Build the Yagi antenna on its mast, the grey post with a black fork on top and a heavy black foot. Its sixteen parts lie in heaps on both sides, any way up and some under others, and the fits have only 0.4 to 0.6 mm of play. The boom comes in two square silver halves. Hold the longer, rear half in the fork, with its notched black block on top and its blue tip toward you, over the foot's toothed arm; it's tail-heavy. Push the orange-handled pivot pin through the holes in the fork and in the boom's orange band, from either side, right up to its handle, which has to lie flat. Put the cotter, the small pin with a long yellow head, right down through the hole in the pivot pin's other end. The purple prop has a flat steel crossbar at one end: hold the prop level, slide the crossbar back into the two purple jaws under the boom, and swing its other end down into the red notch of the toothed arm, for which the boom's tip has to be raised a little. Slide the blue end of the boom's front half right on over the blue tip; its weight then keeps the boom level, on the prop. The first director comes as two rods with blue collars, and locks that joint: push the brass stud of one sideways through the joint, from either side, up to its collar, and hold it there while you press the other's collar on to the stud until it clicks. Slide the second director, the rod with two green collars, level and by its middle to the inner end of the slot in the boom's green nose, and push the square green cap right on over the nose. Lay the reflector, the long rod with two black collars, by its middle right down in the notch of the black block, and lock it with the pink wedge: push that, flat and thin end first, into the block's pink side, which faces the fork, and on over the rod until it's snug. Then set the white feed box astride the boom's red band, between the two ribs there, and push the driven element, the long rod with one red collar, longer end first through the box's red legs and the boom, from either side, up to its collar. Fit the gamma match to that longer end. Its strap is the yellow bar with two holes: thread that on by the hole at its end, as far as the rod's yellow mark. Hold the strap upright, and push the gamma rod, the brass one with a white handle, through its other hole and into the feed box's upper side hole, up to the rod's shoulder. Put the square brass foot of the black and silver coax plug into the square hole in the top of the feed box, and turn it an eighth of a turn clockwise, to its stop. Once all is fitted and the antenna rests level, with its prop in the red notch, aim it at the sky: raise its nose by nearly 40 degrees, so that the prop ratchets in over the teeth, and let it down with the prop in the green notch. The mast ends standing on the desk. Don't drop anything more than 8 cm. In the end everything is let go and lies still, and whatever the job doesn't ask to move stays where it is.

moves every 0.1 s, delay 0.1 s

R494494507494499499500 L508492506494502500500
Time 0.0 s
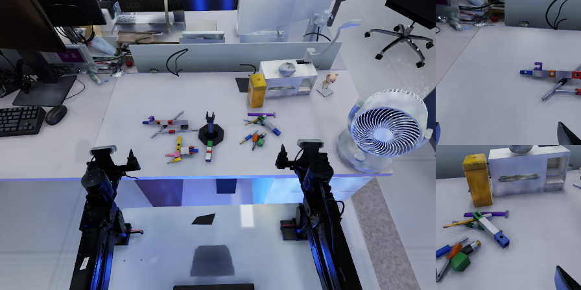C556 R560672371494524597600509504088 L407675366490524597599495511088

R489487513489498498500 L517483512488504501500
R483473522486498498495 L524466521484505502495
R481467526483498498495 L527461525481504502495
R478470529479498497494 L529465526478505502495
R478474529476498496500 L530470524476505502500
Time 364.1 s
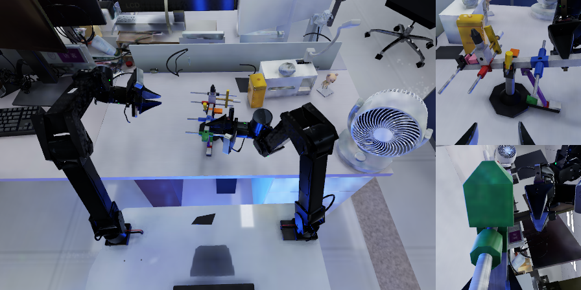C556 R481663385400497509506406532016 L444651404592535518520499402030

R501486506484500502500
R501487506484500502500
R501487507484500501500
R502488507484500501500
R502488508484501501500
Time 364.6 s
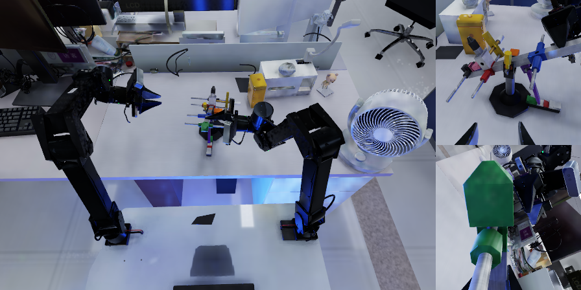C556 R481657388400497509507416553016 L444651404592535518520499402030

R501492505490501501500
R501496503495501501500
R501498501
R501498501
R501500499501500500500
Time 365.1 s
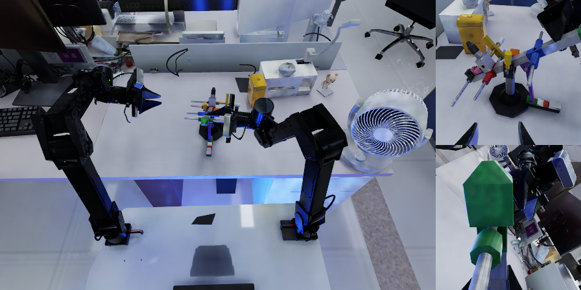C556 R481656389401497510508420560016 L444651404592535518520499402030

R501502498504500500500
R500504497507500499500
R500505496508500499500
R500506497508500499500
R500506497508500500500
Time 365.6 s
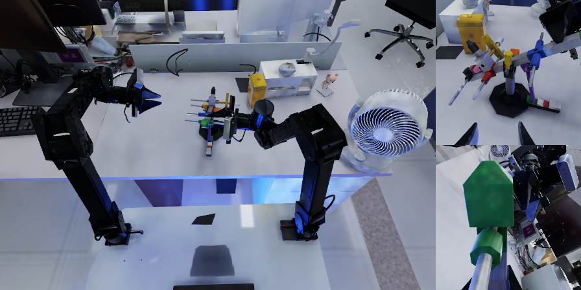C556 R482657388401497510507416553016 L444651404592535518520499402030

R500506497508500500500
R500506497508501499500
R500504499505501499500
hold
hold
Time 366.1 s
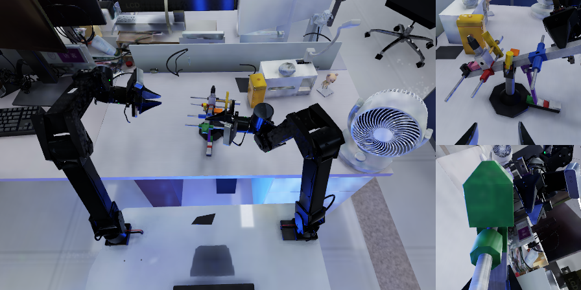C556 R481659387400497509507412546016 L444651404592535518520499402030

hold
R500501500501500500516
R501501500501500500516
R501500500501500500511
hold
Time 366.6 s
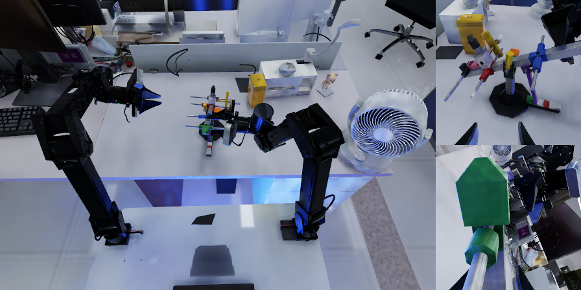C556 R482659387401497510507411546031 L444651404592535518520499402030

hold
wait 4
R510500498
R521500497
R533499498490503502505
R538498499481505504505
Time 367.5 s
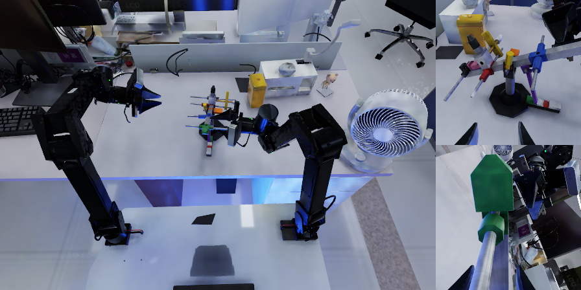C556 R489660387401497512508413548033 L444651404592535518520499402030

R537498502472507505509
R534497503468508506507
R532498503466509506510
R532500503464509506507
R531501504464509507506
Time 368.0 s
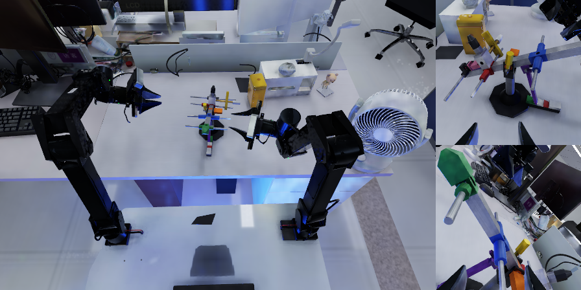C556 R504659389403499525521439577045 L444651404592535518520499402030

R531502503464509507500
R529503502466509507500
R527503502468508506500
R522504501473506505500
R518503500477505505500
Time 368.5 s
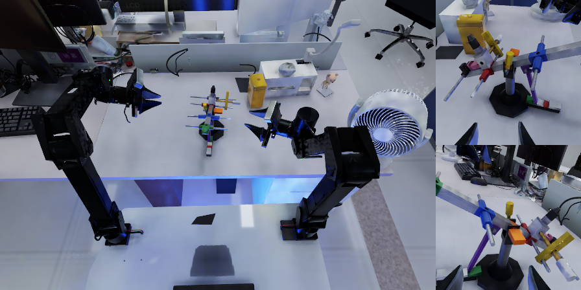C556 R520660391408508540539488592048 L444651404592535518520499402030

R509502500486502503500
R503500500493500502500
hold
hold
hold
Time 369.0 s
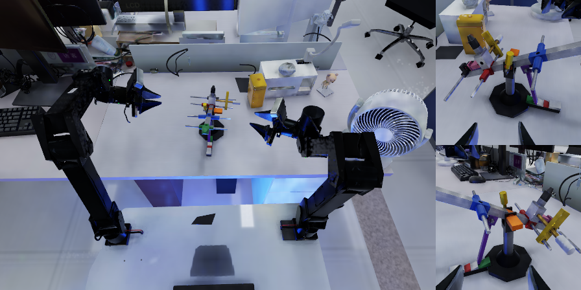C556 R522660392409510541541500591048 L444651404592535518520499402030

hold
hold
hold
hold
hold
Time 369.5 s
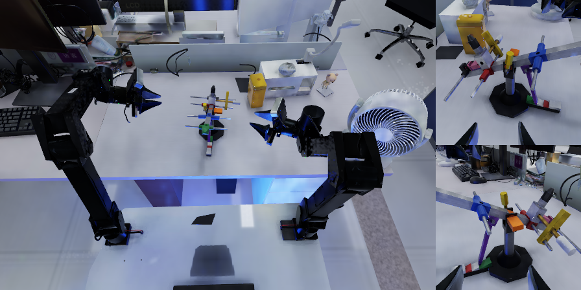C556 R522660392409510540540501591048 L444651404592535518520499402030

hold
hold
hold
hold
hold
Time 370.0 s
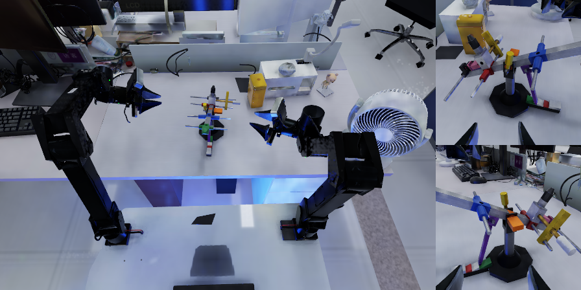C556 R522660392409510540540501592048 L444651404592535518520499402030

hold
hold
hold
hold
hold
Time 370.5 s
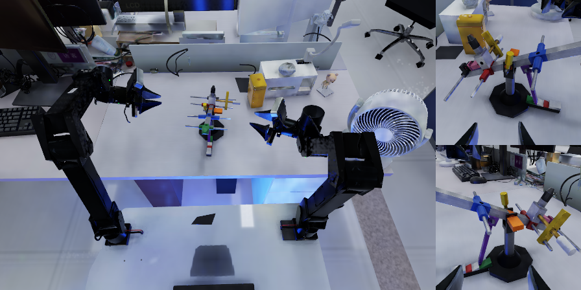C556 R522660392409510540540501592048 L444651404592535518520499402030

done
